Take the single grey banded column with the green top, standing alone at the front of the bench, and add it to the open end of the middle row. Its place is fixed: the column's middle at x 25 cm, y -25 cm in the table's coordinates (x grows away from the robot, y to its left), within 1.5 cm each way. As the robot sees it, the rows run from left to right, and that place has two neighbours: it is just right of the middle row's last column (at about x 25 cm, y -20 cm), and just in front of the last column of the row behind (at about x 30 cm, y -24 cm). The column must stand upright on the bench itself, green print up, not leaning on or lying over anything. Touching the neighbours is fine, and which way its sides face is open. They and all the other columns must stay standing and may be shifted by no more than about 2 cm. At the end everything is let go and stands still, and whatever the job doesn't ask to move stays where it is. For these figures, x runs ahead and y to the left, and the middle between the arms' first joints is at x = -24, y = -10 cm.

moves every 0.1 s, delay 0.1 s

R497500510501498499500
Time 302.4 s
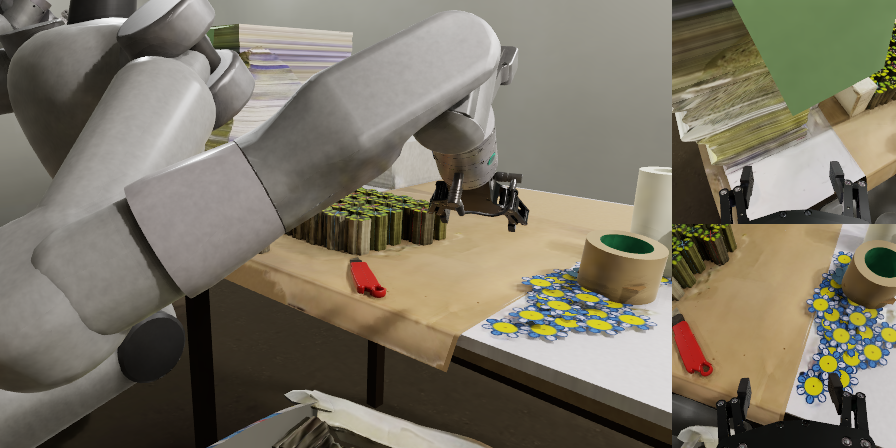C515 R541543412532558575592503460071e449537343 L396511565576558527535497407071e312513489

R494500520503495499500
R489500531505492498500e503495496
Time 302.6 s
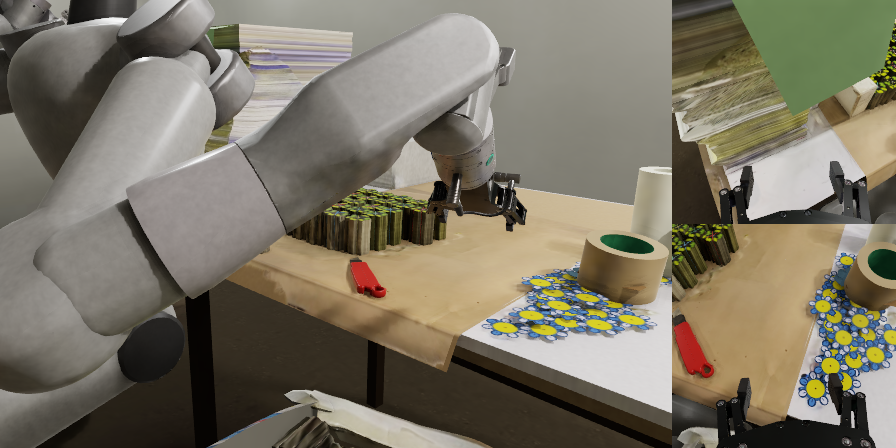C515 R540543415530556577593503463071e450537343 L396511565576558527535497407071e312513489

R487500538506490498500e505492495
R481504544505489499500
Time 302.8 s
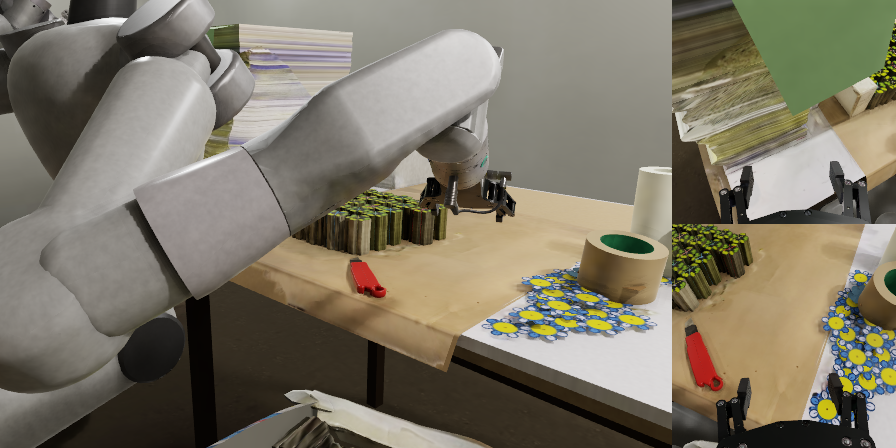C515 R538543423525552582595502469071e451537343 L396511565576558527535497407071e312513489

R480502549506488498500
R478500552506487498500
